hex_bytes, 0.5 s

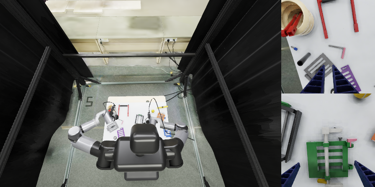R 119 1389 248, -4 97 25, 99 0 16, 103. L -278 1249 287, 4 96 26, 99 0 -17, 16. Camera 1440, 1 91 42, 100 -1 0

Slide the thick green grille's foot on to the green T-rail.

80480589A80080080000C800800800800800800D82
